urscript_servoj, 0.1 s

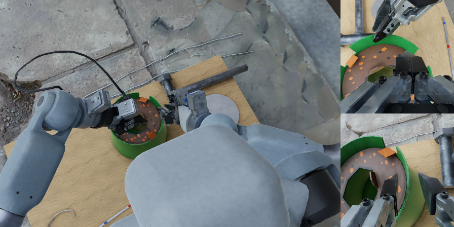R joints -63 45 -8 126 79 -22 52, 419 -119 295, 67 21 -71, 2 -96 -27, 27. L joints 24 -55 22 -100 -7 33 69, 382 -50 342, -12 -66 -74, -99 17 0, 0. Camera -29 67 1481, 33 -16 -93, -43 -90 0
servoj([-1.1048, 0.7876, -0.1391, 2.1947, 1.3712, -0.3867, 0.9067]) # right
rq_move(186) # right
servoj([0.4137, -0.9523, 0.3778, -1.7372, -0.1139, 0.5702, 1.1993]) # left
rq_move(255) # left

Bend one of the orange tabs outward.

servoj([-1.0835, 0.7984, -0.1512, 2.1665, 1.3763, -0.3904, 0.8998]) # right
rq_move(204) # right
